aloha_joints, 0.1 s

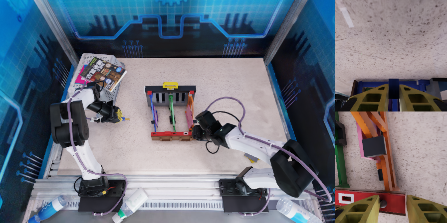R joints 39 76 36 -21 6 41, 240 -128 69, 44 23 -87, 1 -97 -26, 26. L joints 8 109 69 -54 34 -83, 327 255 60, 1 -55 -83, 100 4 -1, 9. Camera -151 12 970, 49 1 -87, 0 -100 -1
[0.148, 1.905, 1.204, -0.940, 0.589, -1.448, 0.10, 0.684, 1.321, 0.623, -0.361, 0.101, 0.710, 0.28]

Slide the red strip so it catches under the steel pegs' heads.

[0.150, 1.886, 1.225, -0.971, 0.588, -1.447, 0.00, 0.683, 1.321, 0.624, -0.363, 0.100, 0.708, 0.25]
